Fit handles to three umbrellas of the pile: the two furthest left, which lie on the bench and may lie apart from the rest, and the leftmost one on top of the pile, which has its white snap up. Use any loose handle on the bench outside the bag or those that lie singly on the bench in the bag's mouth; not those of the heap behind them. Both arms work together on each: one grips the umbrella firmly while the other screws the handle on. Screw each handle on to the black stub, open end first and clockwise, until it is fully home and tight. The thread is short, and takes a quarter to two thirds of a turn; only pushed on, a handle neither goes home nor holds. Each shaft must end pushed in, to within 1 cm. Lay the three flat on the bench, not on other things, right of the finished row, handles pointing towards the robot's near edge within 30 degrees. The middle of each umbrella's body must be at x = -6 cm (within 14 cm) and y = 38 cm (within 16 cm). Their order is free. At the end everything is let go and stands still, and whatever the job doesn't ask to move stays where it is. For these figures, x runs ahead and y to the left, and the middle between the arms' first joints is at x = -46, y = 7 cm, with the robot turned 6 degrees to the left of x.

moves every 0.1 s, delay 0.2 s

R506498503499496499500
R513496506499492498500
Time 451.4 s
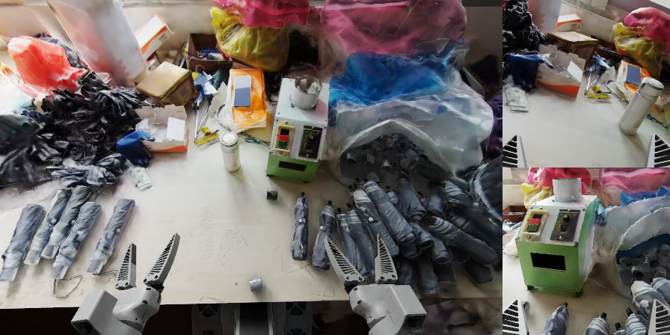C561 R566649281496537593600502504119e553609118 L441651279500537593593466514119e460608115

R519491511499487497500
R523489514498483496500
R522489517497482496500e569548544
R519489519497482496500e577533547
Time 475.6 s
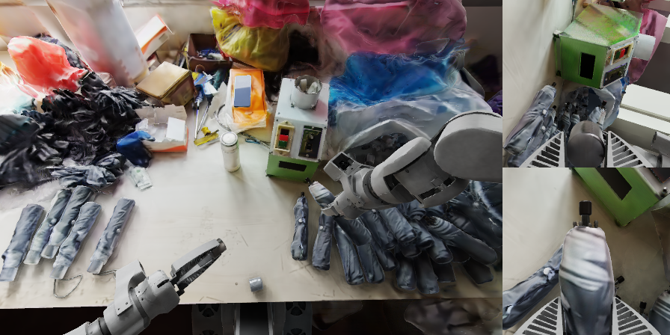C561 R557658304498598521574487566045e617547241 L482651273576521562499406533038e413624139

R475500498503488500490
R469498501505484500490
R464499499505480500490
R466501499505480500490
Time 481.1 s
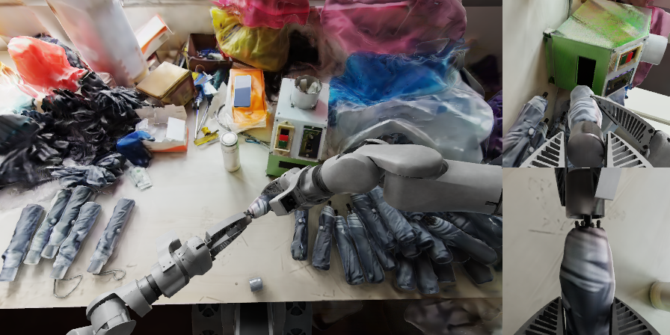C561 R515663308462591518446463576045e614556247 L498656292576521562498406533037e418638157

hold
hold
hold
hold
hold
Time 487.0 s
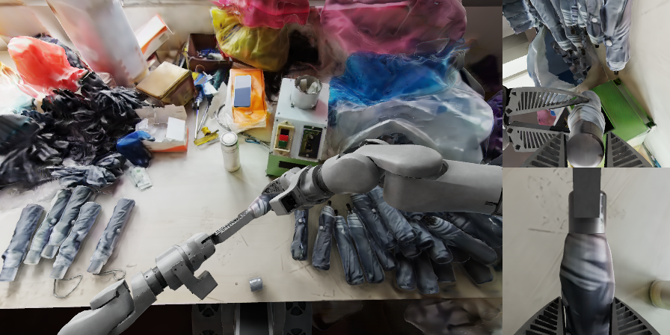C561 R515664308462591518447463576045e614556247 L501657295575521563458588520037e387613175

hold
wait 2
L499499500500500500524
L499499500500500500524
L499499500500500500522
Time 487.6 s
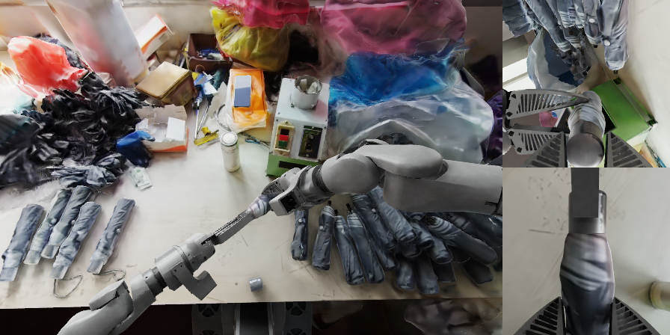C561 R515663308462591518447463576045e614556247 L501657295575521563458588521038e387612175

R502500503
R502500503
R502500502
R502500502
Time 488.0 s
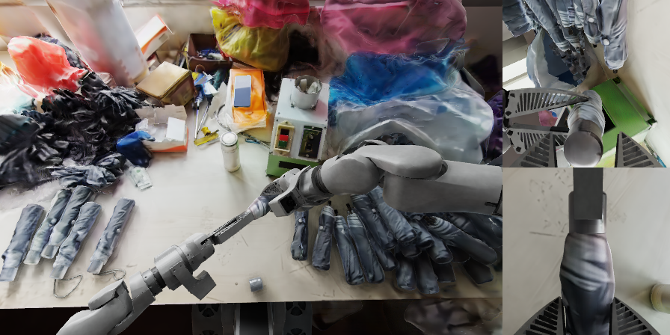C561 R515663308462591517446463576045e614556247 L500657295575521563458588521059e386611175

R502500502
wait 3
L492498493
L483495486
L478497477496499498500
L476499473493499496500
L478501472492499496500
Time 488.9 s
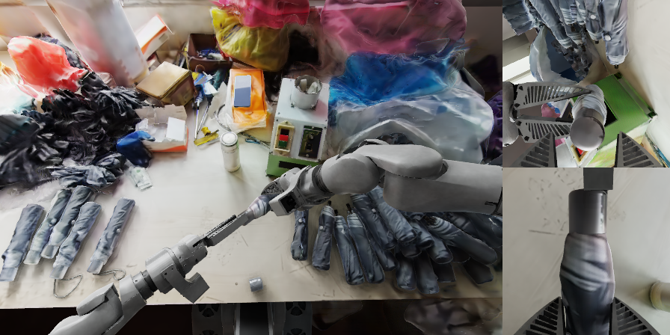C561 R515663308462591518446463576045e614556247 L494653292575520564459589521059e385606170

R491502498501497500490 L479501471490498494500
R483503496502495500490 L478498470489498492500
R478503494501495500490 L479499472489498492500
R471505491501493500490 L479499472489497492500
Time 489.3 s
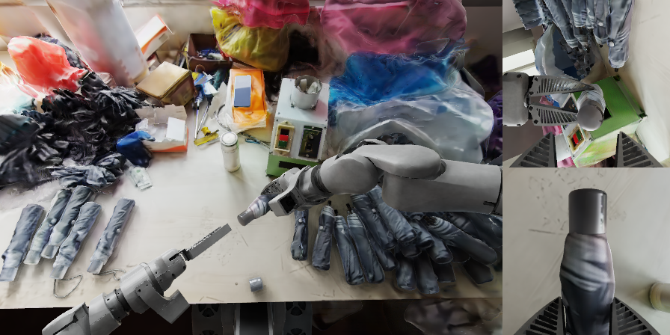C561 R513664308462591518444462574045e613556248 L484650282575520563467594510059e384598159

R465506489502491500490 L478497472489497492500
R462507488502490500490 L479496472489497492500
R462507488502491500490e480510518 L479496472489497492500
R461508488503491500490e479512517 L478495471489497492500
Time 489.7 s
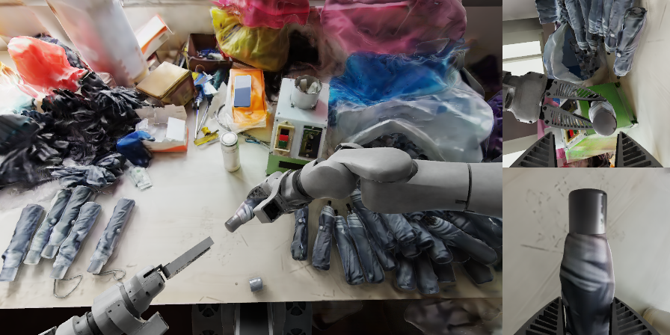C561 R501665305460590516437460567045e606556254 L476646273575520563477597496059e386590148

R464510486502491499490 L478495471489497493500
R462509486502490500490 L479495472489497492500
R461507489502490500490 L479495472489497492500
R461508487502490500490 L478494472489498492500
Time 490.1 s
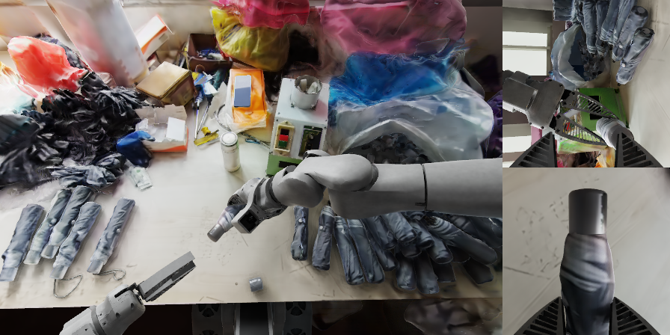C561 R487667301459590516429458557044e597559260 L467642263574520564489598482059e388581140

R460507486502490500490 L478494472489498492500
R460507486502490500490e473515512 L478494472489497492500
R460507487502490500490e473516511 L478494472489497493500
R463510485501490499490 L482496477489497493500e508488489
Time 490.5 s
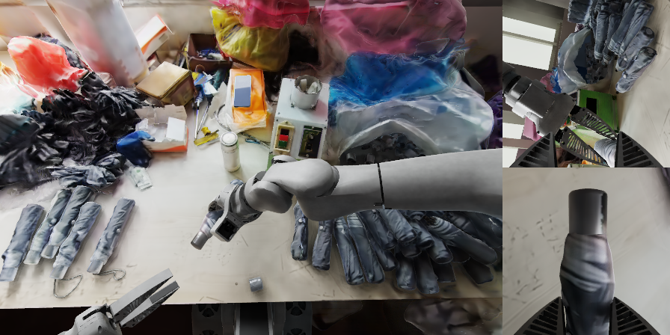C561 R473669298458589514422456545044e587561265 L459638252575520564502595469059e391573135

R462508484501490500490 L486498481489497492500e506493492
R461507484502490500490 L488497484490497492500
R461508485502490500490 L492500490490497493500
R460507485502490500490 L497503495489498493500
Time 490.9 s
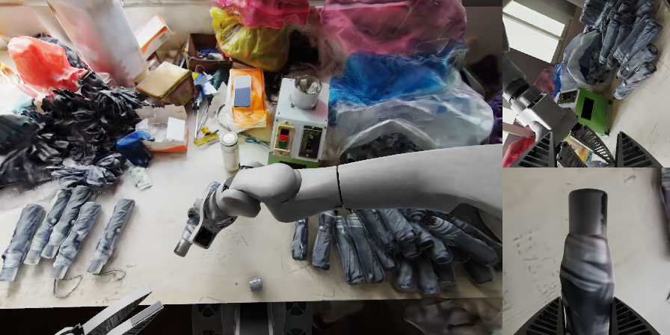C561 R459672294457590512417456534044e575566268 L453635245574519564514589457059e392567133

R462507485502490500490 L500505497489498493500e498499503
R462510484501490499490e469521501 L499506498489498493500e499503500
R462513485501491499490e468524499 L499502499490497492500
R468515485500493500490 L500502499491498493500
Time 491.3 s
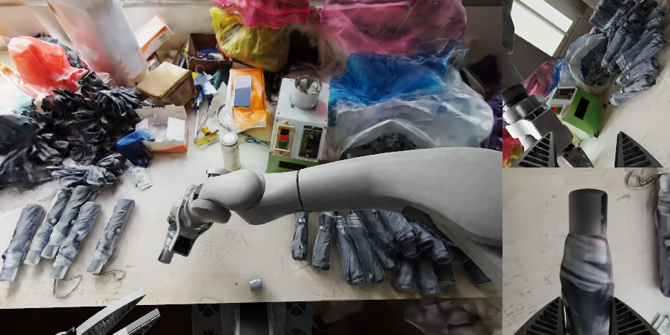C561 R445674291457590510413455521044e563570269 L452635244574521564525580445059e390563136

R471519486500493500490 L500505497488498492500
R473521489501494500490 L499506498487497491500e499499502
R479520489500495500490 L500507497490498494500e503505494
R485520490499497500490 L499503500493498495500
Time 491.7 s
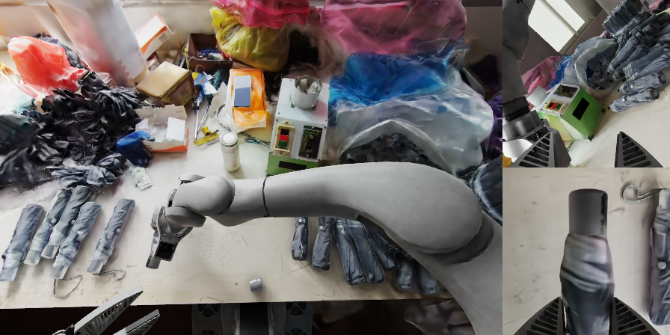C561 R434681289456590509411456513044e553577268 L452635244575520563537566435059e389561138

R489519493 L499501501493497495500
R491518493 L501504498492498495500e502501496
R492515493 L501504498493499496500e505506491
R494511494e497515496 L499502501496499497500
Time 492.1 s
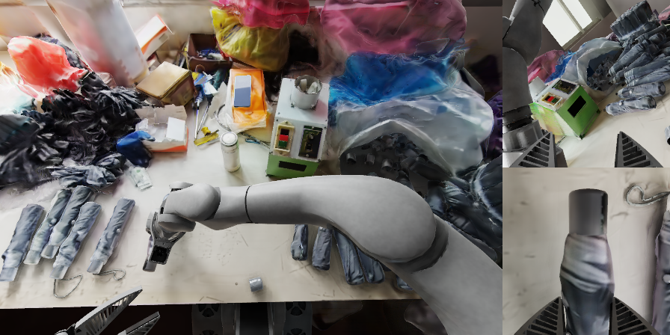C561 R431687288457590508411456512044e548583266 L452635244574521564544556430059e389561138

R495509494e499514497 L499502501496498497500
R496508493 L500503500495498496500e505505492
R496507495 L500504498494499496500e506508489
R496506495 L499501501496499497500
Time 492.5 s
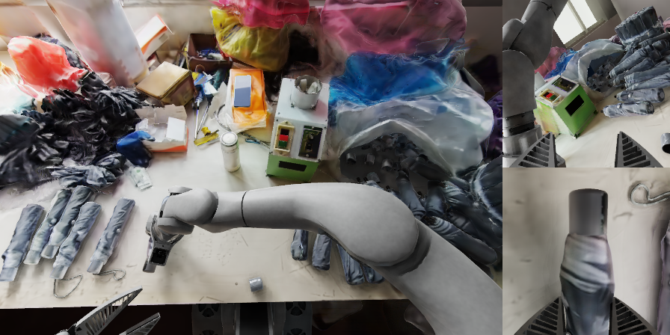C561 R429691287457590508411456511044e546587265 L452636244574521564548549428059e390562136

R496507495 L499501501496499497500
R496507494 L500502499495499497500e506506490
R496506494 L501504498495499498500e510510485
R498504494 L499501501
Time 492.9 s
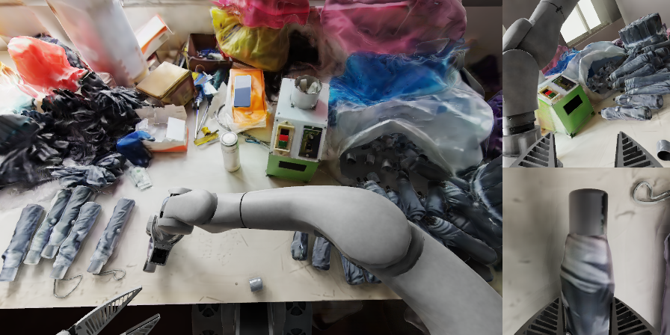C561 R428693288457590508411456512044e546588265 L452636244575521563551542425059e391564134

R498503494e502506499
R498502495e502506499
R498502494
R499501495
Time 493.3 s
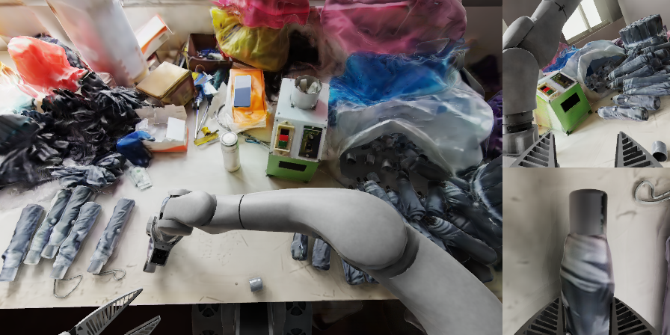C561 R428693287456590508411456511044e545589264 L452636244574521564552541425059e393565131

R499501496
R499501497
R500500498
R500500499
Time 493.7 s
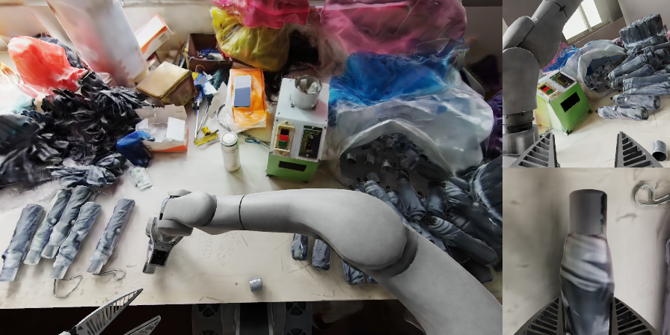C561 R428694286456590507411456511044e545590264 L452636244574521564552541425059e393565131

hold
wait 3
R500499501501499500515 L500500500497499497500
R500499501501499500515 L500500500493498494500
R500500500500500500514 L501502499489498491500e503499496
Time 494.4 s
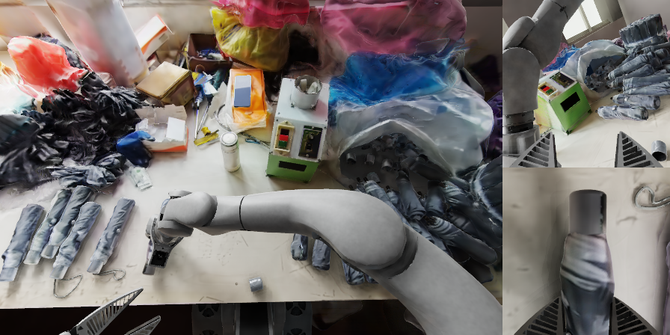C561 R428694286456590507411456511045e545590264 L452635244574521564554539425059e394565131

L501503498486497490500e506500493
L500501500486496489500
L500501499485496489500
R505489500 L501503498485497489500e505496495
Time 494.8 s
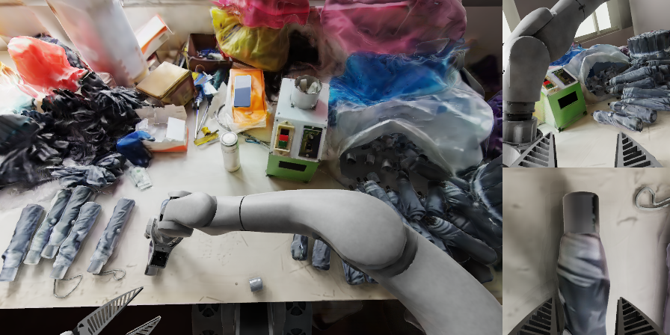C561 R428694286456590507411456511057e546590264 L452635245574520564562518423059e394564130

R510478499 L502503497485497489500e508501490
R517470500e524485508 L499500501488496490500
R522469501500503500500e527485508 L499500500489497492500
R524472501499504499500 L500502498490498493500e507503491
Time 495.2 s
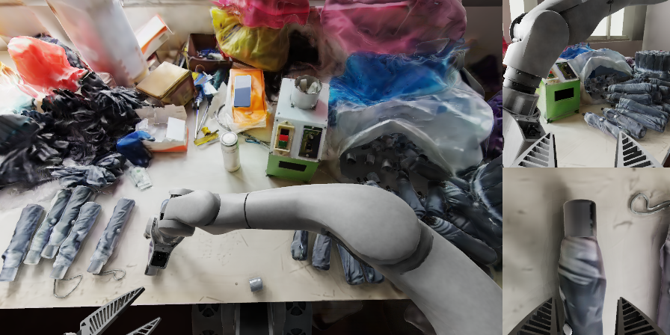C561 R431687284456590506411455510057e550586266 L452636245574521564566492426059e396563129

R530479499496508498500 L501502498489498492500e510507487
R535485497494512497500 L498500502488496490500
R528492498496511497500 L499500501491497493500
R528495497496512497500 L501502498490498493500e507505492
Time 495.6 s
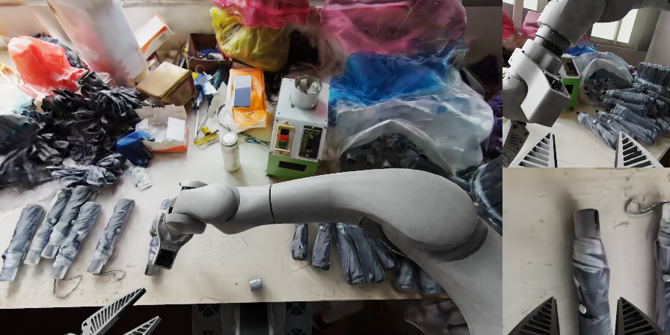C561 R442678283458591505412458522057e560581268 L452636245574521564567472431059e398563126

R533496493493514497500e523502499 L500501499487497491500e509507489
R525497497495510498500e518504499 L499500501492498494500
R526500494495511497500 L500500500492498493500
R532499489494514496500 L499500501488497490500e505506495
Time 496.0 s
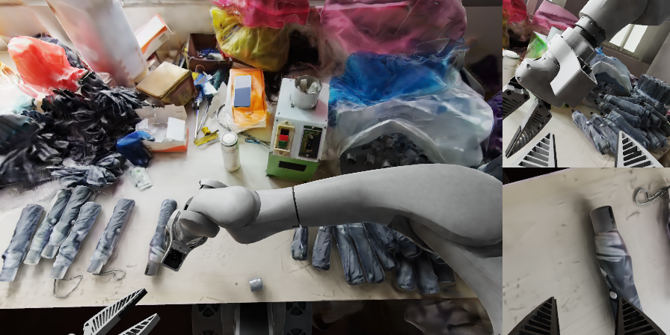C561 R452676282462592506415463537057e568579269 L452636244575522563565456438059e400564124

R524499493496511497500 L499503499491498494500e510512490
R524498494496511498500 L499500500492497494500
R530497490494514497500 L499500501489496491500
R523498494496511498500 L499502500491498494500e505509495
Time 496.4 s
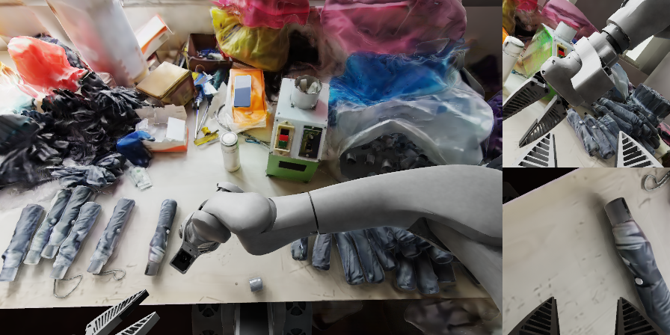C561 R462675278467594505421469553057e573579268 L452636244575521563561442447059e401566123

R523498493497511497500e512506497 L500504498490499494500e507513493
R529497487495514496500 L499501501489497491500
R524501488495511497500 L499501501492497494500
R524500489496511497500 L498503500497499499500e506510495
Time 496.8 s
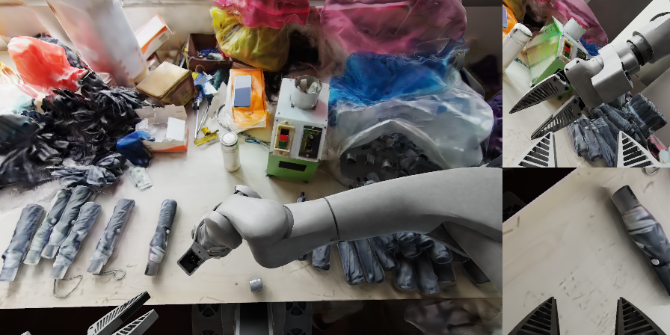C561 R472673275471596505431476568057e578580267 L453636244575520563554427459059e403568121

R529498485495514497500 L498502499e509514493
R522499489496511497500 L498501501
R523500488496511497500
R528498483496514496500
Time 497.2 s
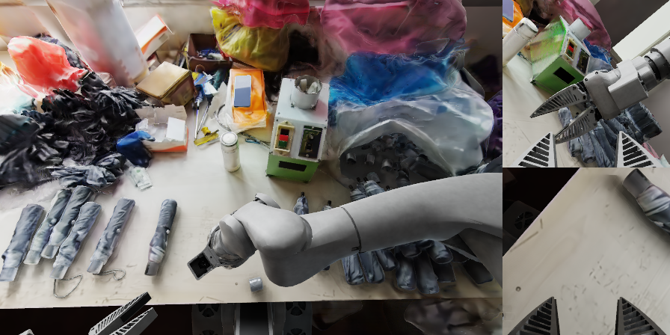C561 R481672271476597503441483579057e582582266 L452636244575520563553425461059e404571120

R523501487497511497500 L499502500e506510495
R523501486497511497500 Le507512495
R528499481495514496500e503490501
R523502485496511496500e502480503
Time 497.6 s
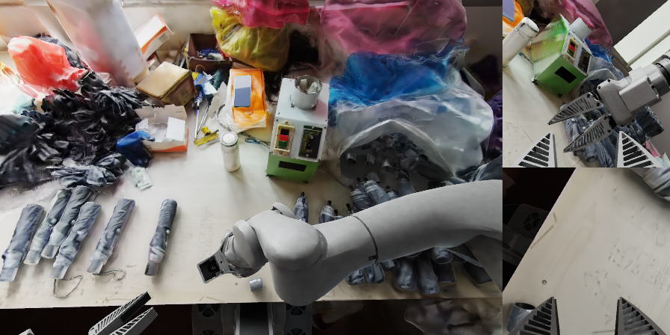C561 R489670266480598503454487588057e583583265 L452637244575521563554425461059e405572120

R523496491498512496500e502469504
R527493489499515495500
R522495494500511496500
R521501494500511496500e505482500 Le504507497
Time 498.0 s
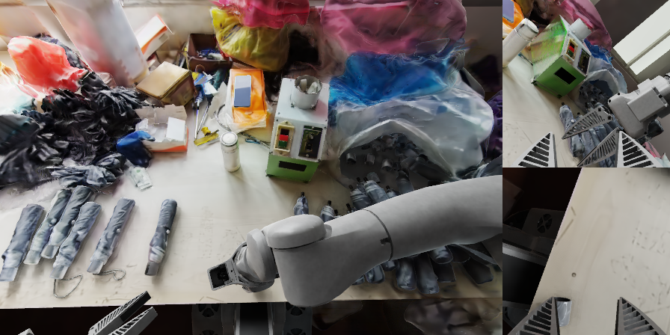C561 R498671258485599499469496595057e585578266 L452637244575521563554425461059e406574119

R520507491499511496500e506484499 Le504508497
R513506493499509498500
R509504496500506499500
R505508498500503499500e501484500
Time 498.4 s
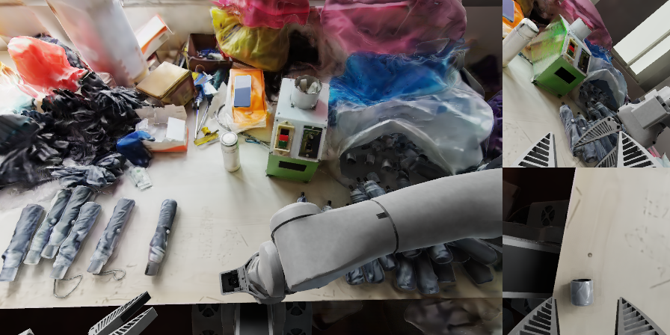C561 R506672254490599500483499598057e586571266 L452637244575521563554425461059e407575118

R501510499e498482501
R497506502
R498506500
R500507498
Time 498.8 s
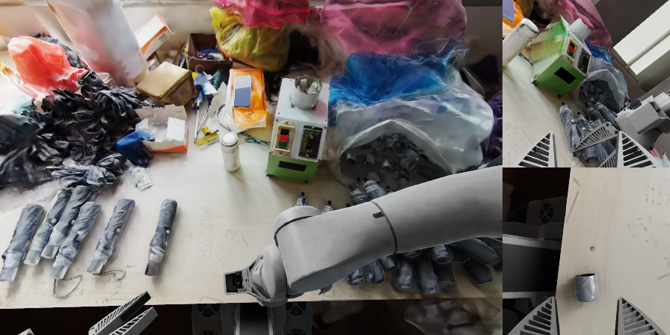C561 R507675254490600500486498599057e587567266 L452637244575521563554425461059e407576118

R500508499e497484500
R500508499e496479500
R497503503
R499503501
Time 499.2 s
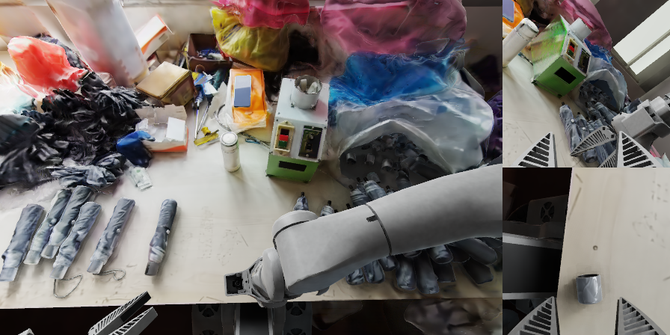C561 R507678253491600499486499599057e586565266 L452637244575521563554425461059e407576118

R501503499
R501502499e498494500
Re498494500
hold
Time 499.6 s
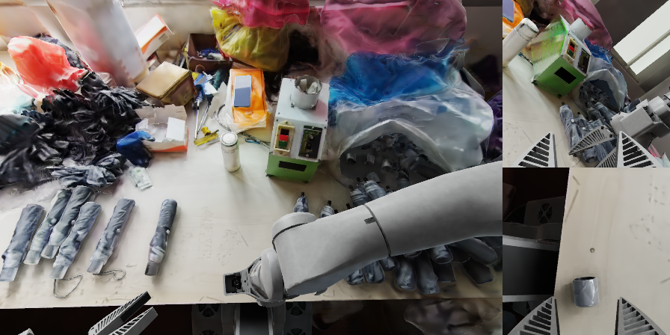C561 R507679253490600500486499599057e585563266 L452637244575521563554425461059e407576118

hold
hold
hold
hold
hold
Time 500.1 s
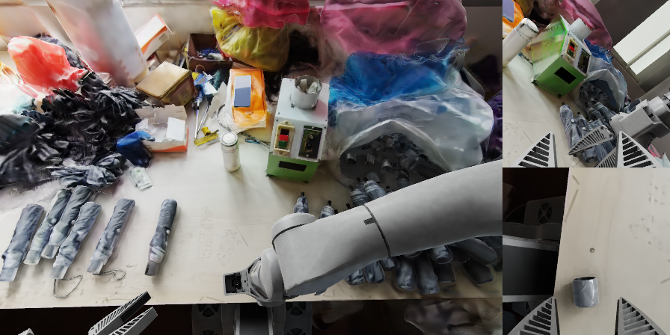C561 R507679253491600500485499599057e585562266 L452637244575521563554425461059e407576118

hold
R499510500500499500500
R499520500500497500500
R498531498499495500496
R497536496498494500500
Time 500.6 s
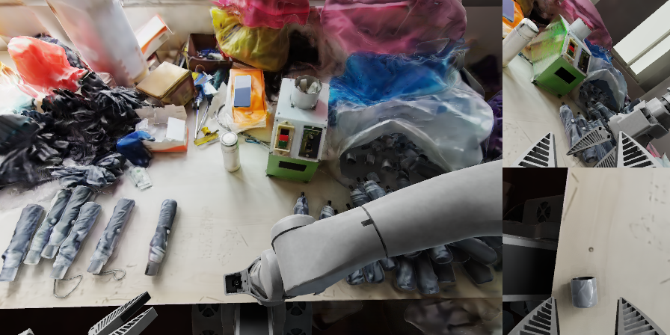C561 R507682254490600501483498599057e584564266 L452637244575521563554425461059e407576118

R498528494498496500500e493514502
R498522495e493510502
R496520499500499500500
R497517498
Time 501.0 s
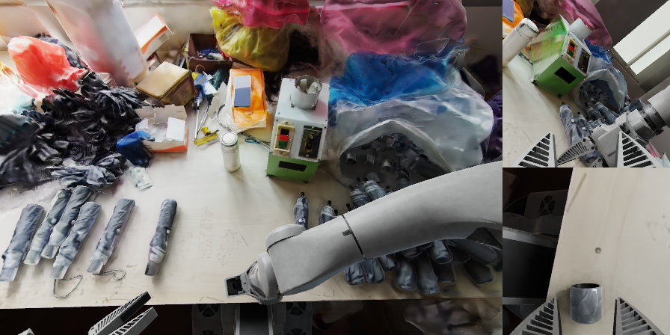C561 R506694254491600499477499597053e583570267 L452637244575521563554425461059e407576118

R498513498
R499507500500500500460
R499503500500500500460
R499500500500500500466
